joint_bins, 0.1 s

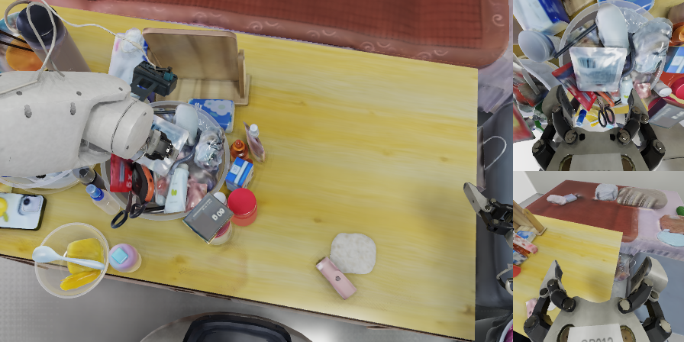R joints -107 -58 119 -127 -43 -16 48, 456 -342 237, 92 26 -29, 28 -96 1, 126. L joints -35 -59 63 -104 -47 23 -29, 451 251 140, 26 6 -96, -22 -97 -12, 105. Camera 172 2 890, 33 6 -94, 17 -98 0

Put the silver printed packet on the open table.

128 128 128 128 128 128 128 255 128 128 128 128 128 128 128 214
